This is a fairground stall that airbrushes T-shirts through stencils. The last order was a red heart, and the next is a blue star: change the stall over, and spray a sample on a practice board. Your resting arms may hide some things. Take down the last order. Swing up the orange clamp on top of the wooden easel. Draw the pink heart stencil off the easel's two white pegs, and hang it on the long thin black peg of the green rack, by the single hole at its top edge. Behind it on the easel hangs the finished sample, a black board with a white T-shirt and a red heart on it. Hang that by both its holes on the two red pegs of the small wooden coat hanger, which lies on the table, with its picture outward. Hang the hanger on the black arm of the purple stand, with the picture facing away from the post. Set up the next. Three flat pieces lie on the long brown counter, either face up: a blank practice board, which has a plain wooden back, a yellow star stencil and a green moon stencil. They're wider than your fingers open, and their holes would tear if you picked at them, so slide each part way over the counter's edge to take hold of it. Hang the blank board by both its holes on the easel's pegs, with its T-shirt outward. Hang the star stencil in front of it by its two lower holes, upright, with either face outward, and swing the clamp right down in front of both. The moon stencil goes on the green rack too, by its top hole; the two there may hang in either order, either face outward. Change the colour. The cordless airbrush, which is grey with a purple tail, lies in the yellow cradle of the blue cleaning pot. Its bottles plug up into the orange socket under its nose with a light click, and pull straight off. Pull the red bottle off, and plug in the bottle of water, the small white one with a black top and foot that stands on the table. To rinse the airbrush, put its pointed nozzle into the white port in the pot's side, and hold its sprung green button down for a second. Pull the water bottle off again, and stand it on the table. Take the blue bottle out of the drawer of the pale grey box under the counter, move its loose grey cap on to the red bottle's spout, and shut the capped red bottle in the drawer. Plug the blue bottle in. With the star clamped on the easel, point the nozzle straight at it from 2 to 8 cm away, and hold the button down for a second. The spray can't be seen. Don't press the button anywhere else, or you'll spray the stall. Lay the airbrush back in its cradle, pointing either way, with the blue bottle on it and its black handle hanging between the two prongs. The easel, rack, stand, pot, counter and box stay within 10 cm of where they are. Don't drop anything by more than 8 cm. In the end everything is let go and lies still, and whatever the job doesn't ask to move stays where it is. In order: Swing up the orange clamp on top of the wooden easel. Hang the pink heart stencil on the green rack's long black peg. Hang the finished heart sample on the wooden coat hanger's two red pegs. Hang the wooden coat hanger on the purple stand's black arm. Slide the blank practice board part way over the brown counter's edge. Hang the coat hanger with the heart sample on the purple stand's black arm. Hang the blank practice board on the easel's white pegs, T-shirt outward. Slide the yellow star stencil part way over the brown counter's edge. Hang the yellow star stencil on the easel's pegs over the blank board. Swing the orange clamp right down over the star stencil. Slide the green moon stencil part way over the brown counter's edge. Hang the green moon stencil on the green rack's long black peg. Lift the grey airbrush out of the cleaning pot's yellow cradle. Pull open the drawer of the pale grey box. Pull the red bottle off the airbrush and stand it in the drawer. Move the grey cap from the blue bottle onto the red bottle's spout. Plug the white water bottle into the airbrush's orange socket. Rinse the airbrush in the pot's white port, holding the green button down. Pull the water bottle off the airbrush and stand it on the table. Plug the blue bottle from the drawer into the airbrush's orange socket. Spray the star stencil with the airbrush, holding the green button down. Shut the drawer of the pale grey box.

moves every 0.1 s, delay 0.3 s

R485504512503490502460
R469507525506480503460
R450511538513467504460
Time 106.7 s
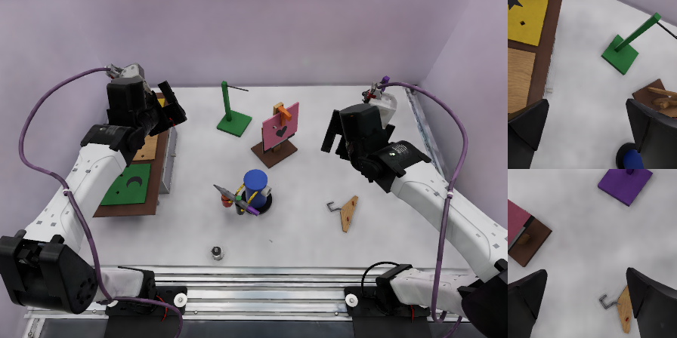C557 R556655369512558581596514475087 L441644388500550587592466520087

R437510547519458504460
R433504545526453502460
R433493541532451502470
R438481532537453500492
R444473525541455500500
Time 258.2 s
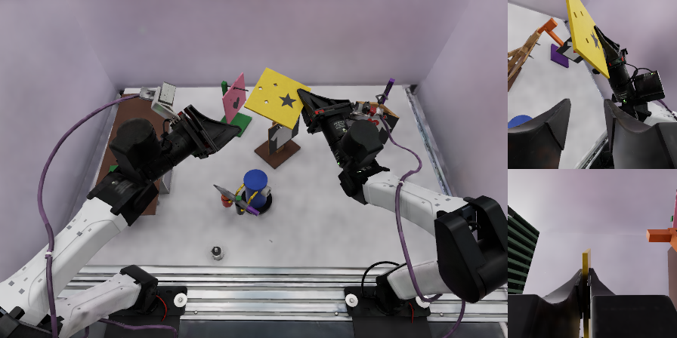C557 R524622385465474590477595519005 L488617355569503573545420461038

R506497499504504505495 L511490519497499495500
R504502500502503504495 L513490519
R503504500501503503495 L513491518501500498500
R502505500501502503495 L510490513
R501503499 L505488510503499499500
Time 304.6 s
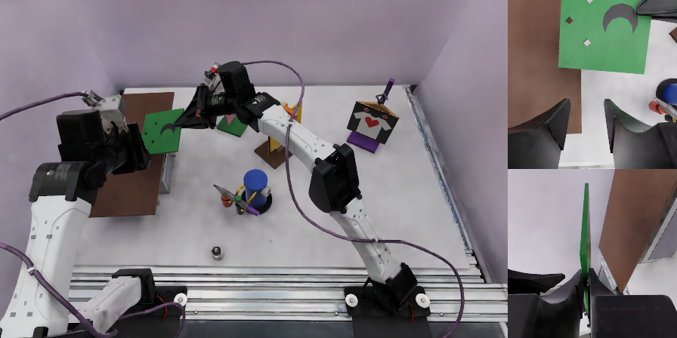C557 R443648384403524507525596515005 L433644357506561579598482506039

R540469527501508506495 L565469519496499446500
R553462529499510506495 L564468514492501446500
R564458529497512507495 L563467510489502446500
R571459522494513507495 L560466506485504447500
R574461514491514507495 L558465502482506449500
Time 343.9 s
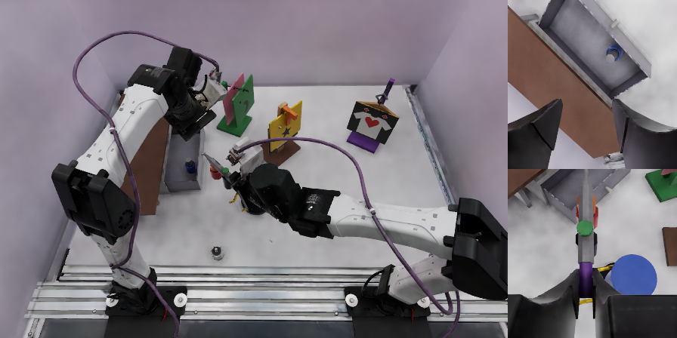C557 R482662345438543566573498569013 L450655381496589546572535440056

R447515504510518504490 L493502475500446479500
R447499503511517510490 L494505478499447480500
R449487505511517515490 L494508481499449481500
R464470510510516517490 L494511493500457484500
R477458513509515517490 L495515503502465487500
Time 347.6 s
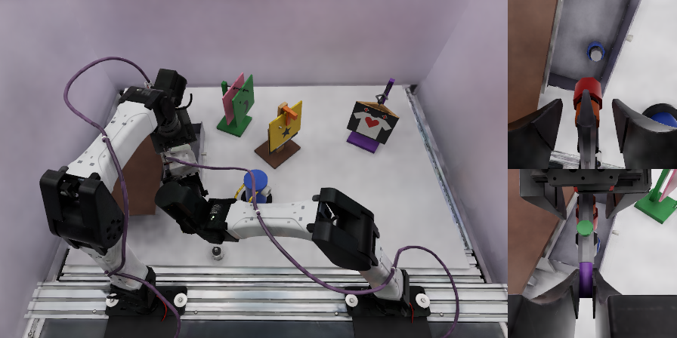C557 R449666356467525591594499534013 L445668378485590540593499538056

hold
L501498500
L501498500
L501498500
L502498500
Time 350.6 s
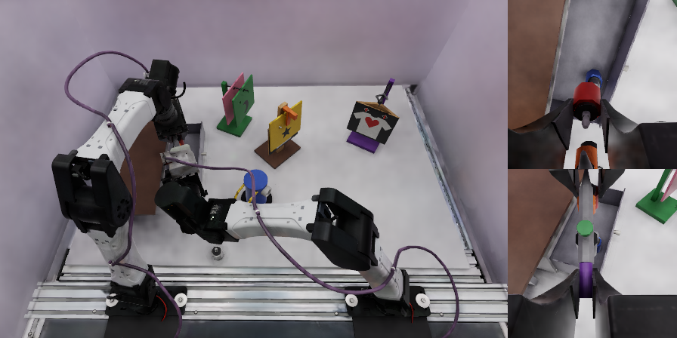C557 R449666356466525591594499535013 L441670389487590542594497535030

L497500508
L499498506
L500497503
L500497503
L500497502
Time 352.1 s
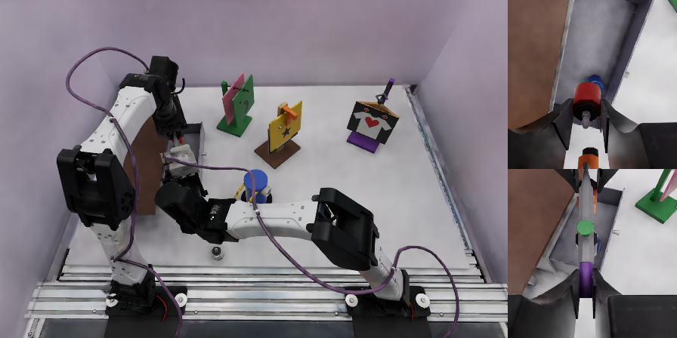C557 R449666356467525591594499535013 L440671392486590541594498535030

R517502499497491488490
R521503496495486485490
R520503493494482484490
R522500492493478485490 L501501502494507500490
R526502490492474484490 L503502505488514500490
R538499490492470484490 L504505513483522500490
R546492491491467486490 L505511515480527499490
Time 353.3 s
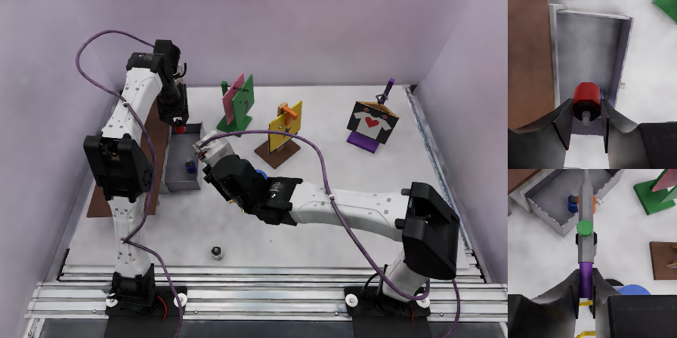C557 R476661351445547568570483569013 L441673404494594533599502514030

R544499459500464501490 L503517494498503499490
R530497466501472503490 L503515494498502499490
R517494475502479505490 L503511494499502499490
R501496485501485504490 L503502496
R494503492499489502490 L503498496
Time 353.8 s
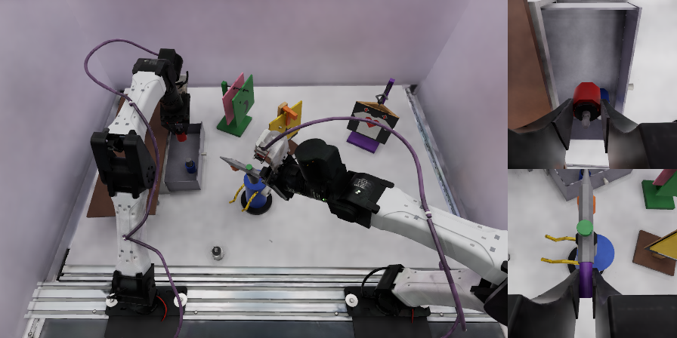C557 R502654342426548548545483587013 L441681402496597525600503507030

R491507496498492500490 L503493497502502498490
R491508498498494500490 L503491498503502498490
R492508499498495500490 L503491497502502498490
R492507500499495500490 L503491497502502498490
R492506501499495500490 L502490497
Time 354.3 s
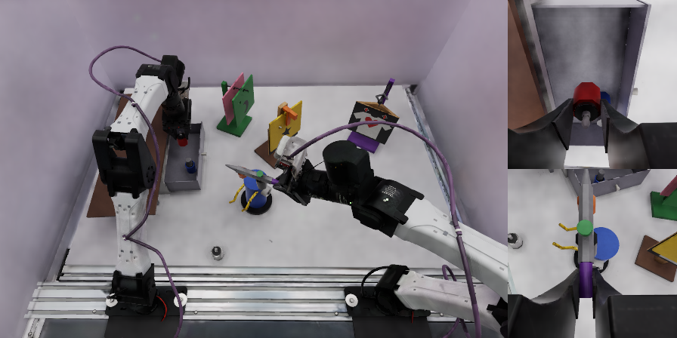C557 R507651337420543541536482591013 L441685401495597523600503507030

R494504502499497500490 L502491498
R495501502 L501493499
R497496502
R498494502 L500503500
R499495502 L500504500
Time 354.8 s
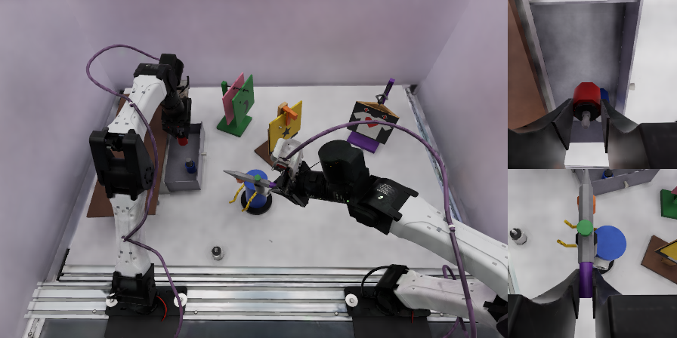C557 R505654336419546536532484593013 L441682401498597525600501505030

R500497501 L500504500
R500498501 L500504500
L500504500
L500504500
L500504500
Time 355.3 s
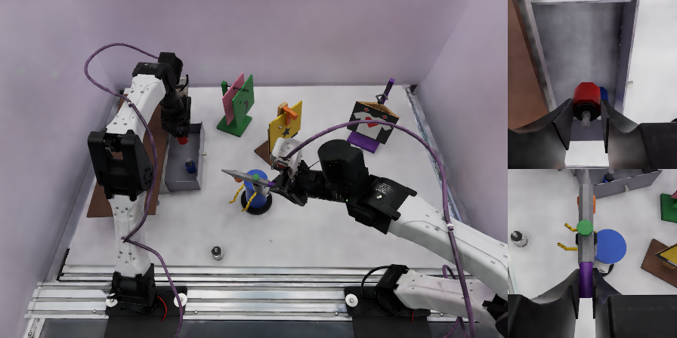C557 R505653336418544536532484593013 L441681401498597526600501505030

L500504500
L500504500
L500504500
L500503500
L500503500
L500503500
L500503500
L500503500
L500503500
L500502500
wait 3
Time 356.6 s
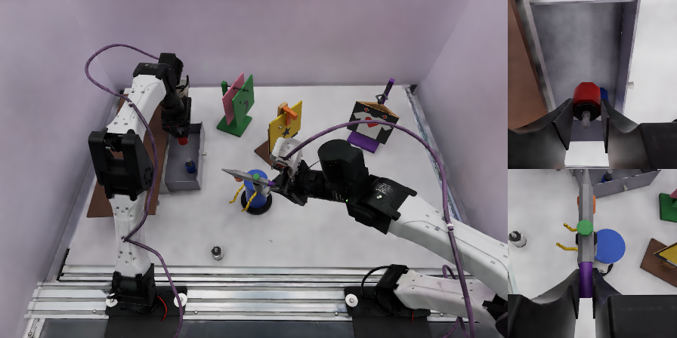C557 R505653337418544536532483593013 L441682401498597525600501505030

L501500501502499501490
L502502502503499501490
L503503502504499501490
L503501502505499501490
L502495504507499500490
L501490505508499500490
L502486506509499500490
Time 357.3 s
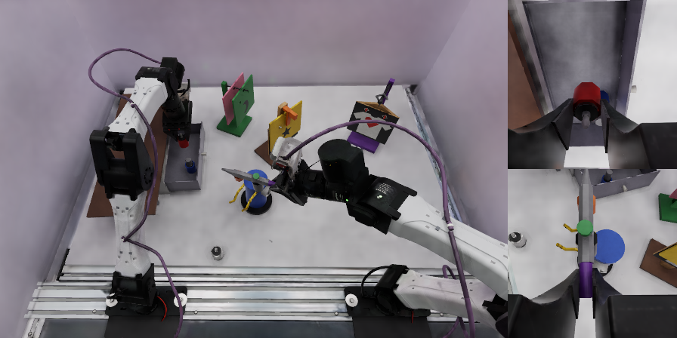C557 R505652337418544536532483593013 L441686400498597523600501505030

L502483507510499500490
L501487506510499500490
L501492505509499500490
L501499505507499500490
L502501506506499500490
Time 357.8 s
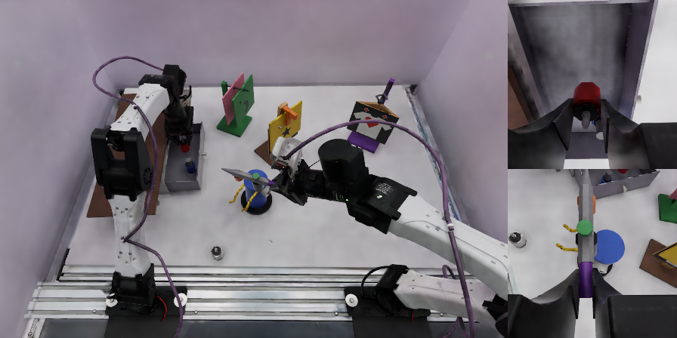C557 R505652337418544536532483593013 L441691400498597524600501505030

L502498507506499500490
L501498506506499500490
L501500504505499500490
L501499503505499500490
L501497504505499500490
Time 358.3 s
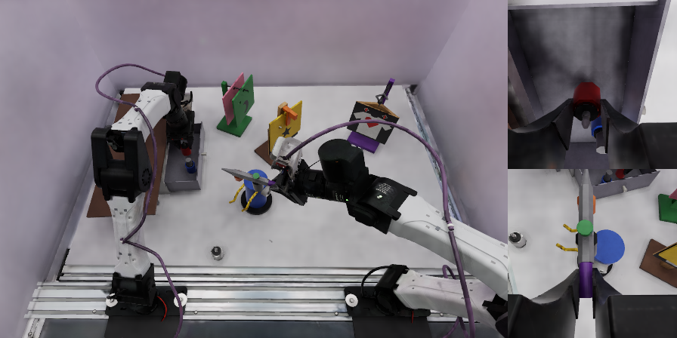C557 R505652337418544536532483593013 L441696400498597525600501505030

L501495505505499500490
L501494505505499500490
L501495504505499500490
L501497503504499500490
L501498503504499500490
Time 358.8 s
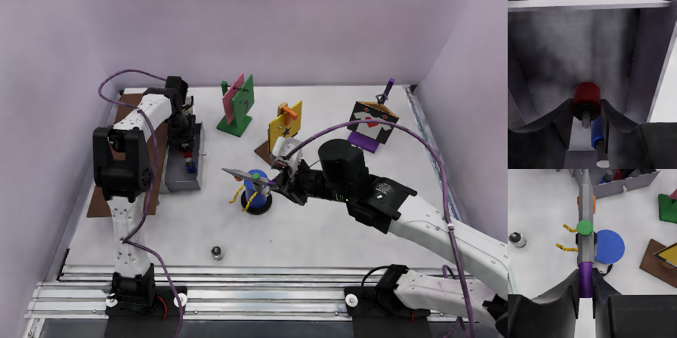C557 R505652337418544536532483593013 L441700400498597526600501505030

L501498503504499500490
L501498503504499500490
L501497502503499500490
L501497502503499500490
L501497502
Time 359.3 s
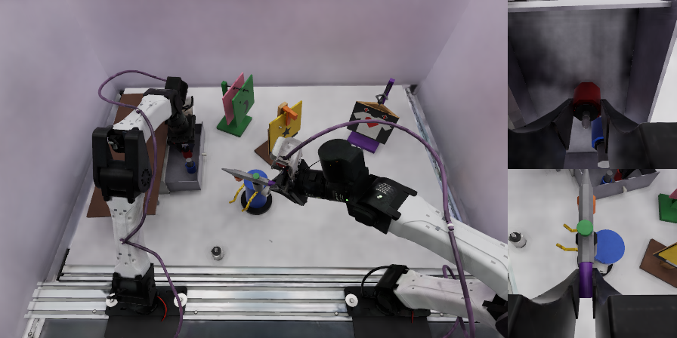C557 R505652337418544536532483593013 L441700400498596527600501505030

L501497502
L501497502
L501497502
L501497502
L501497502
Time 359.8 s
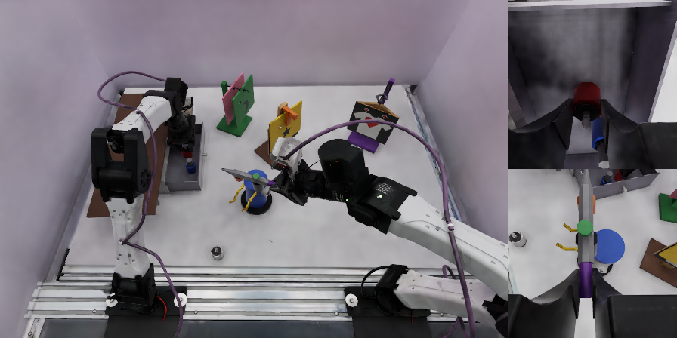C557 R505653337418544536532483593013 L441700400498596528600500506030

L501498501
L501498500
hold
hold
L501499498
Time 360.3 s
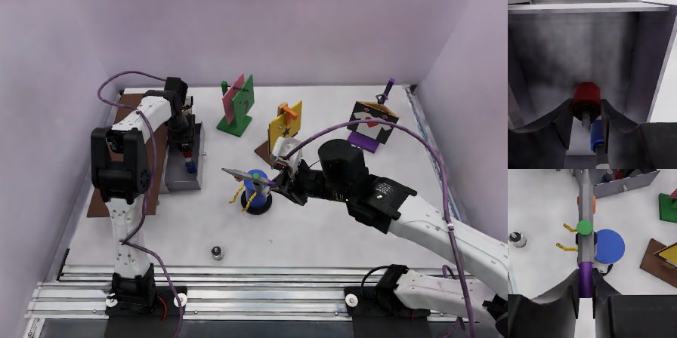C557 R505653337418544536532483593013 L441700401498595530600500506030

L500499498
L500499498
L500499498
L500499498
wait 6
L500499499499500500514
L500499499499500500512
L500499499499500500512
hold
L501498503
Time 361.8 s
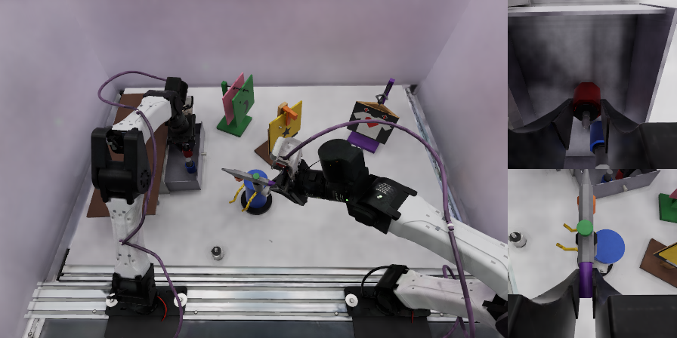C557 R505653337418544536532483593013 L442700401498595530600501506035

L501498504
L501498505
L500481503503500500500
L500464502504500500500
L500456500504500500500
L500454498503501500500
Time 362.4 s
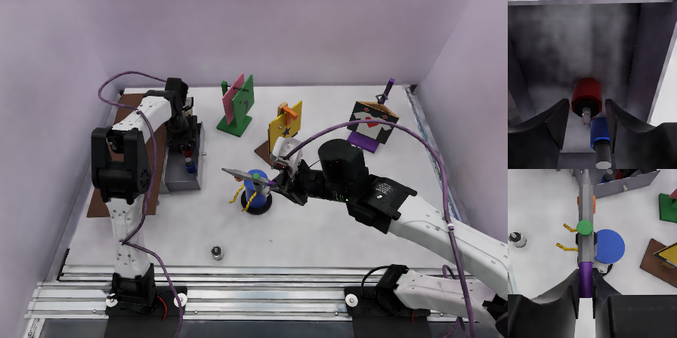C557 R505653337418544536532483593013 L441700400497596528600501506041

L500457497502503498500
L499463495500506497500
L504471492501517495500
L508475489504527493500
L511477482508540491500
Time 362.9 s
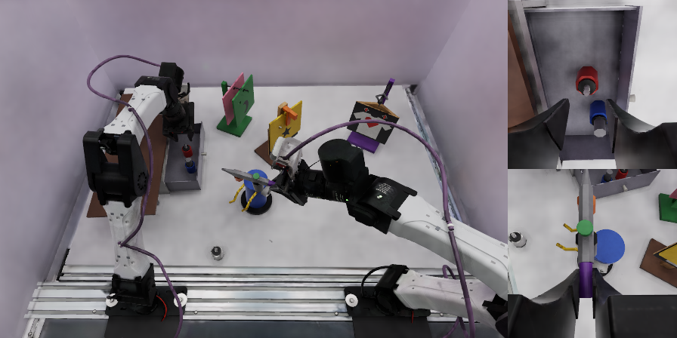C557 R505653337418544536532483593013 L442686402498594533600500506041

L510478478511548491500
L508483477516552491500
L509485480520553491500
L511490481524552492500
L512491483526551492500
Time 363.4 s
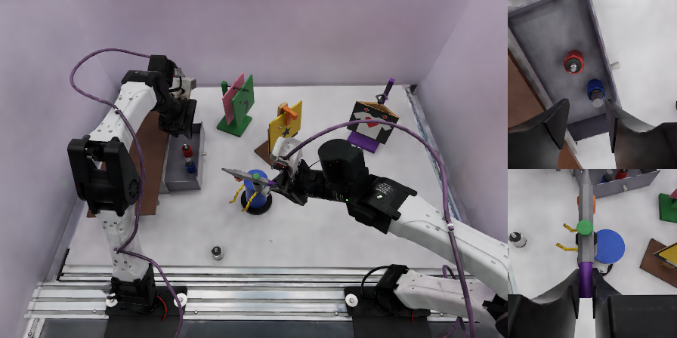C557 R505653337418544536532483593013 L445675394518592535596492472041

L511501488524542493500
L509511491520532495500
L507524498513521496500
L505532502507513496500
L503532505504508496500
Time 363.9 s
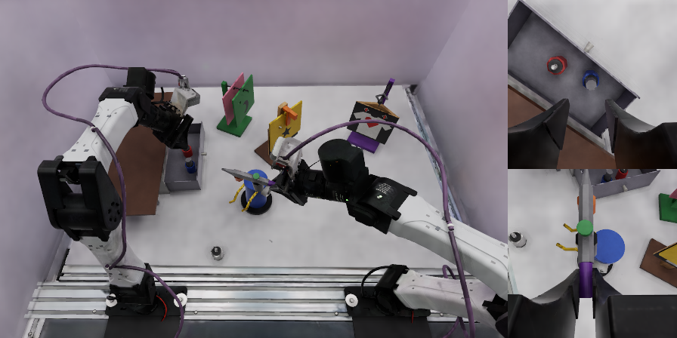C557 R505653337418544536532483593013 L447672383545582537567497426041

L502533504502505496500
L501528502500503497500
L501522502500502497500
L500516503500502497500
L500515502499502497500
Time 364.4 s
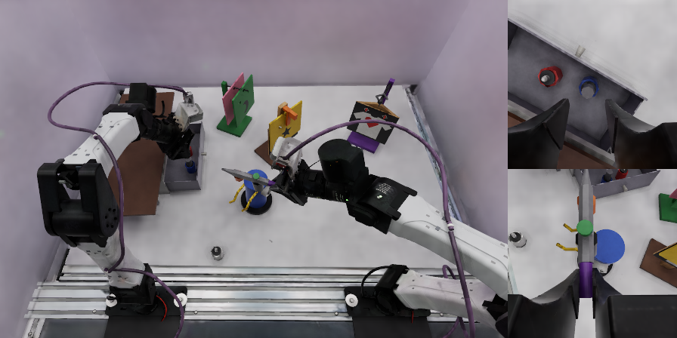C557 R505653337418544536532483593013 L448679381550578536557501418041

L500515500498502497500
L501516500498502497500
L501515499498502497500
L501511499498501498500
L501504500
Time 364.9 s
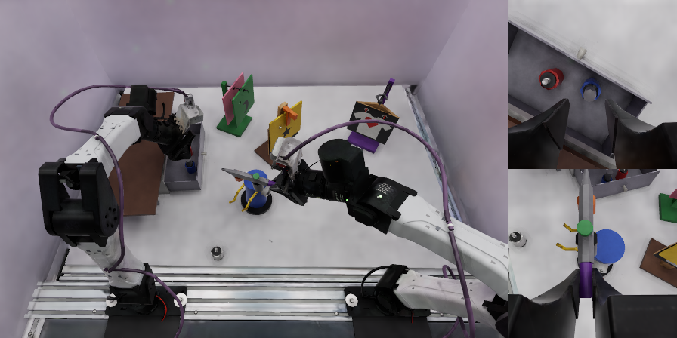C557 R505653337418544536532483593013 L448681382551578537556502417041

hold
L500498501
hold
hold
hold
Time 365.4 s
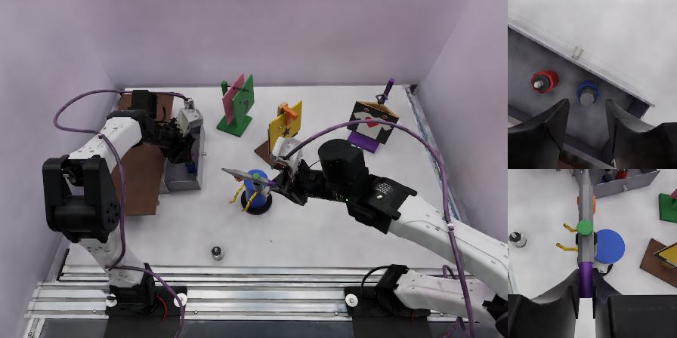C557 R505653337418544536532483593013 L448685382553577535555499417041

L500509501499500500500
L499519502498500500500
L499523502
L499524500499500500500
L500517500
L500510501
L501506502
L500507501
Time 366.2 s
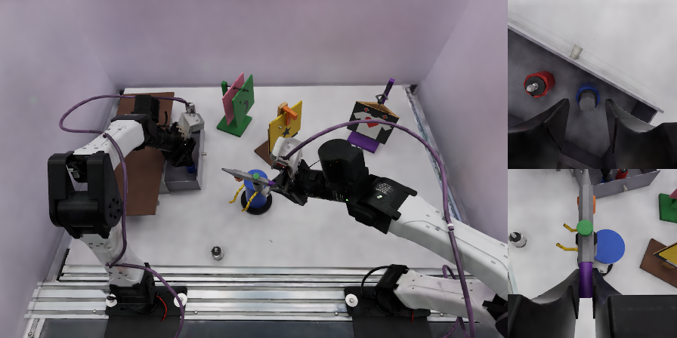C557 R505653337418544536532483593013 L448690382553578533555498417041

L501506499
L501505499
L501504499
L501504499
L501504498
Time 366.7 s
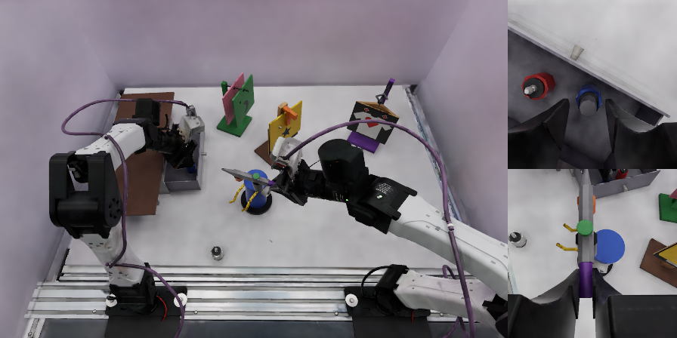C557 R505653337418544536532483593013 L448692382553577535555499417041

L501504498
L501510496497500500460
L501514496496500500460
L500500497498500500472
L499484498500500501484
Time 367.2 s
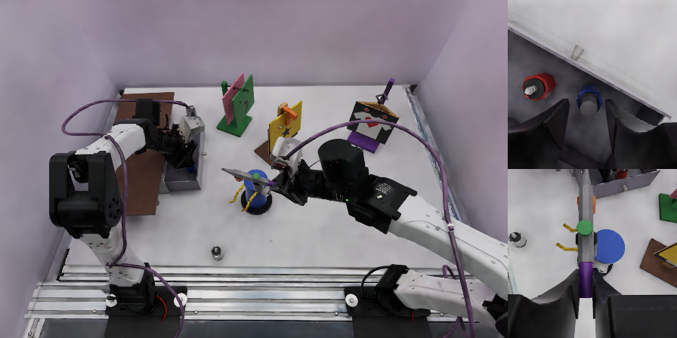C557 R505653337418544536532483593013 L448692382553577535555500417035

L499479497500500501484
L499474496499500501484
L499472498
L499470501502499501490
L499472503503499501490
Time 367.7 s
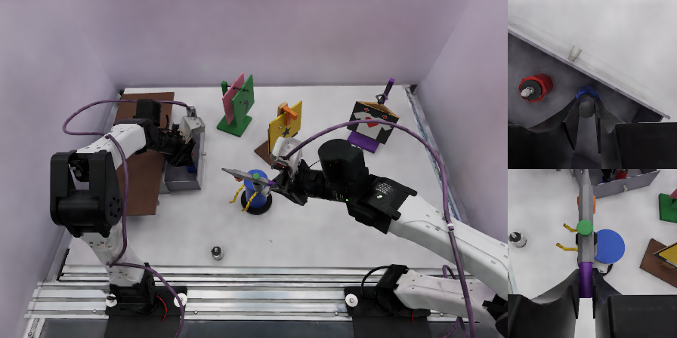C557 R505653337418544536532483593013 L448693382554577533555498416018

L499477502503499501490
L499478502504500501490
L499478503504500501490
L499478503504500501490
L499478503504499501490
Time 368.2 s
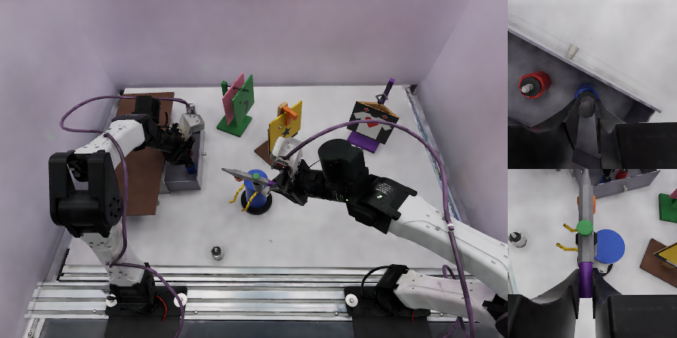C557 R505652337418544536532483593013 L448690381554578532555496416018

L499480503504499501490
L499486502503499501490
L499496501
L499503500
L499506499
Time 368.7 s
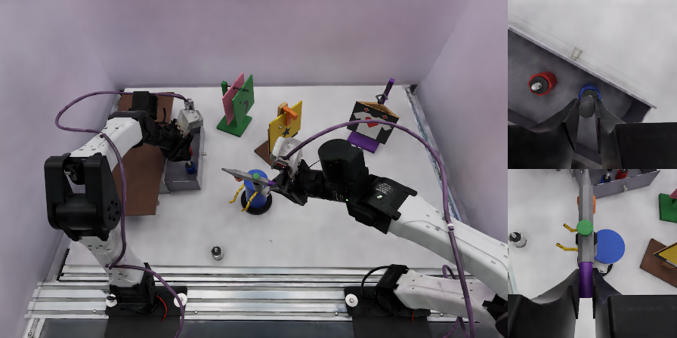C557 R505652337418544536532483593013 L448685382554577534555499416018

L499506500
L499505500
L499505500
L500505500
L500504500
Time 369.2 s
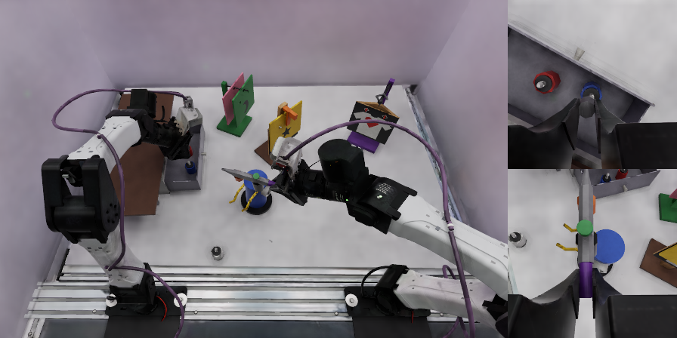C557 R505652337418544536532483593013 L448684382554577535555500417018

L500504500
L500504500
L500504500
L501503500
L500502500
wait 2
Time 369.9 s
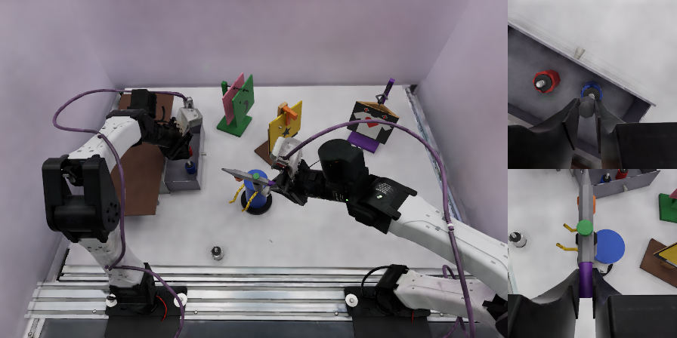C557 R505652337418544536532483593013 L448684382553577535555499417018

hold
L498495510501489503490
L494489521501477505490
L490490530500464506490
L488490535500457505490
L486489537501451503490
L483490536502447502490
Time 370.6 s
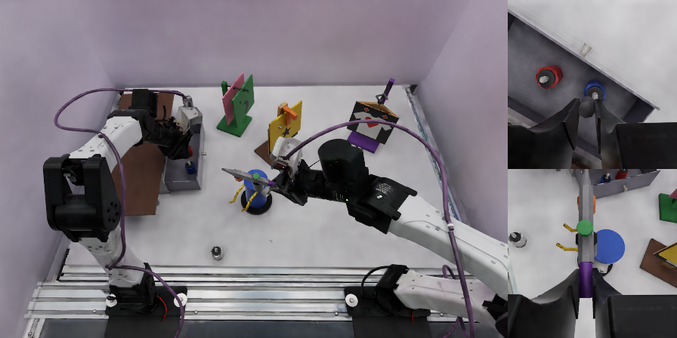C557 R505652337418544536532483593013 L447685384547579538564499423018

L484491534504446500490
L486489533507446498490
L488491529509454497490
L490494524510461496490
L492496519510473497490
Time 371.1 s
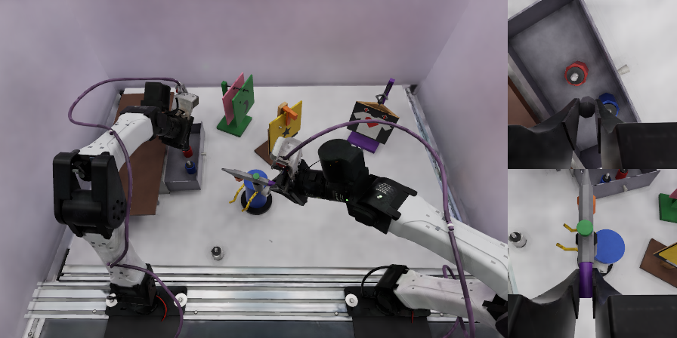C557 R505652337418544536532483593013 L444685394517583553594501467018

L494500514509483499490
L496502509506491500490
L497504504504495501490
L498501504503497501490
L498500504503498502490
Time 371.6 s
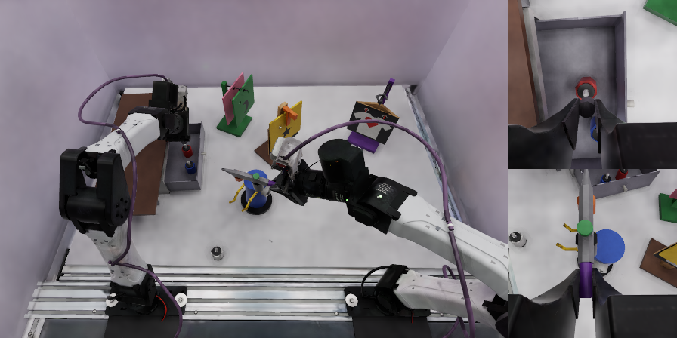C557 R505652337418544536532483593013 L442685401500579561600498503018

L498500503503498502490
L498500503503498502490
L499500502
L499499502
L499498502
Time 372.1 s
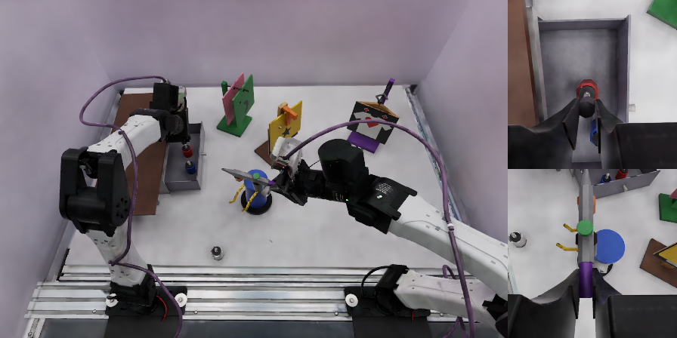C557 R505652337418544536532483593013 L442686401498578563600498505018

L499498501
hold
hold
hold
hold
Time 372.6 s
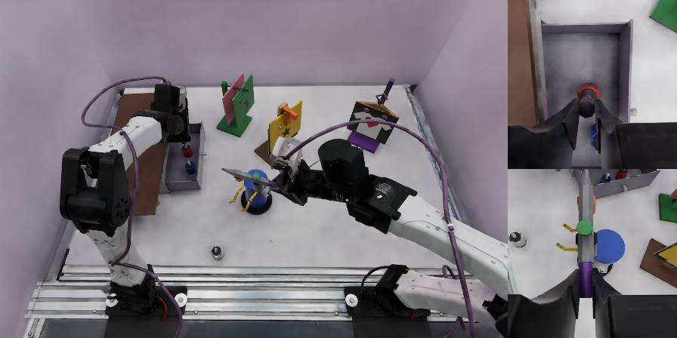C557 R505652337418544536532483593013 L442686402496577564600500506018

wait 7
L499501499
L498504499
L498506498
L499505500
L500502502
L501498504
L501497504
L501497504
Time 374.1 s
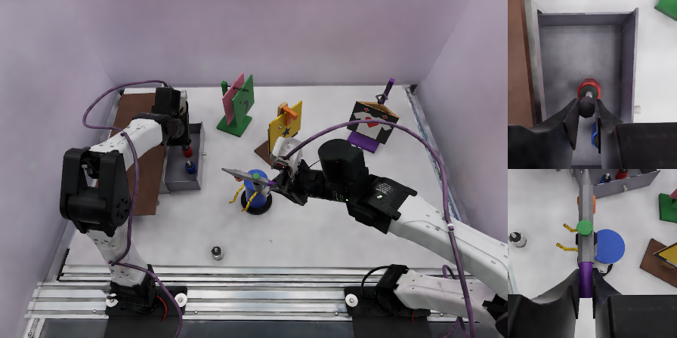C557 R505652337418544536532483593013 L441688400496578562600500507018

L501497503
L501498503
L501498502
hold
L500501501
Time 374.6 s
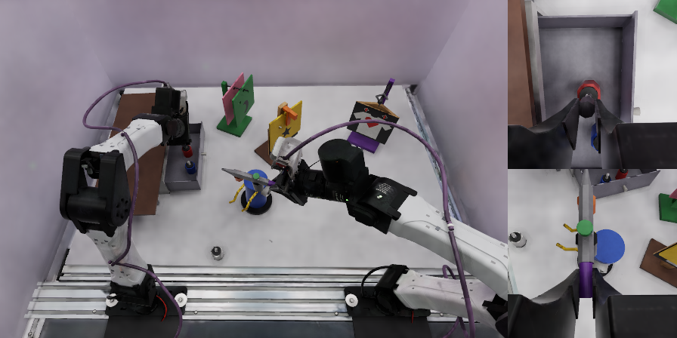C557 R505652337418544536532483593013 L441688401496577563600500507018

L500503501
L500504501
L500506500
L500508500
L500509500
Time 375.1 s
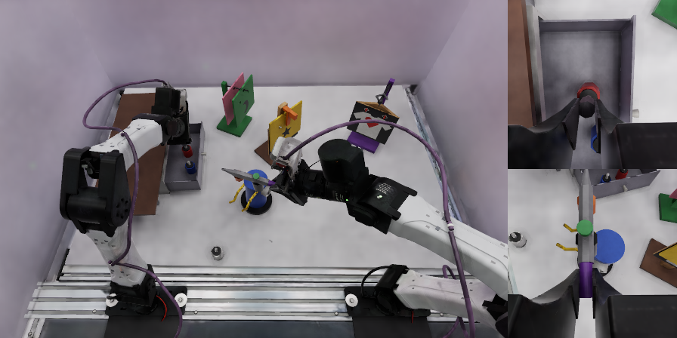C557 R505652337418544536532483593013 L441688402496577564600500507018

L500510500
L500511500
L500513499
L500514499
L500513499
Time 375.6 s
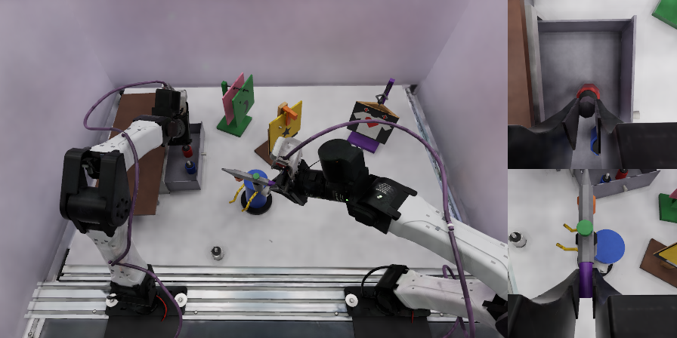C557 R505652337418544536532483593013 L442689402496576565600499506018

L500510500
L500510500
L500509500
L500510499
L500510499
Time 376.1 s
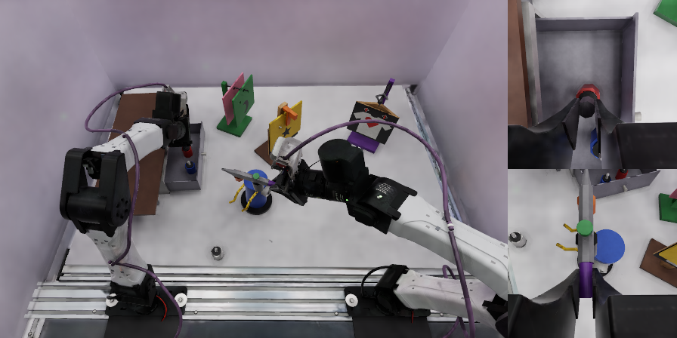C557 R505652337418544536532483593013 L441690402496576565600499506018

L499509499
L499508499
L500504499
hold
hold
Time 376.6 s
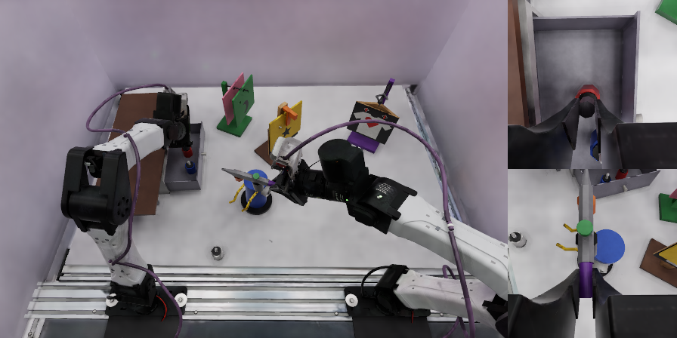C557 R505652337418544536532483593013 L442692402496576565600500506018

hold
R496490512497505504490 L500500499500500500514
R491480524493510508490 L500500499500500500514
R489474541489515511490 L500486499500500500513
R489471553486519512490 L500472499502500500500
R495478548490517510490 L503464498501500499500
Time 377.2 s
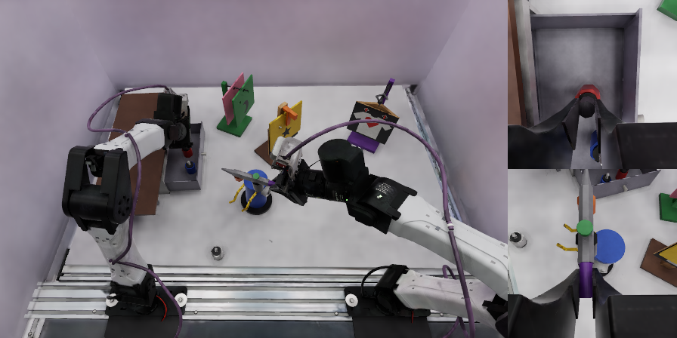C557 R504652337418544537533485593013 L441692402496577564600500506023

R499486538493513507490 L506455499
R501493521497508504490 L509449497503500497530
R501494512499504503490 L511450493502499496530
R500494507500503502490 L520464471495498492522
R500493506 L529477453488496488500
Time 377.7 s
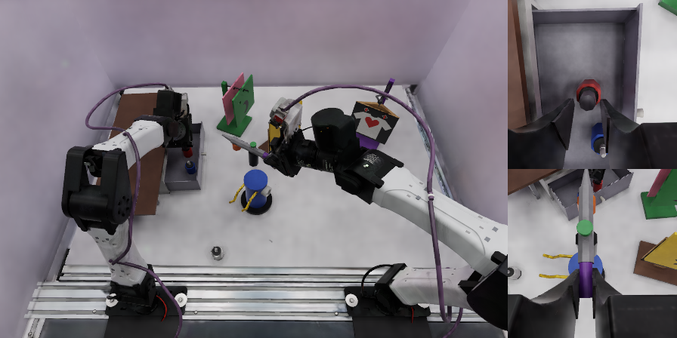C557 R502646353421542545550501587013 L441690401496578562600500506034

R499493506 L536484434482494484500
R499493506 L539487422478492482500
R500495506 L537492412474491483500
R500498505 L534497406470489485500
R501500504 L528503403467488488500
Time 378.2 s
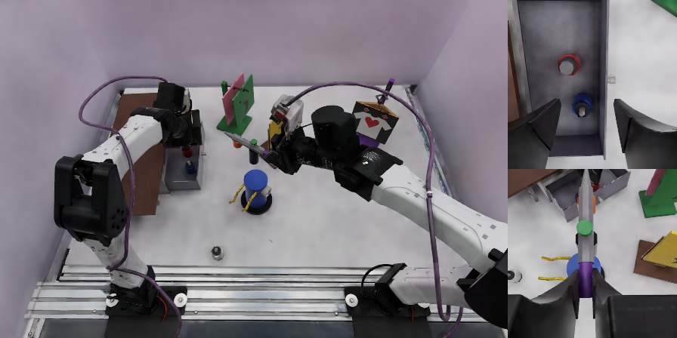C557 R502645354422542546552503586013 L449681390502583555599492508060

R500499502 L523506402465487490500
L518506400463485493500
L515503399462484494500
L516497400462482496500
L517493400462481497500
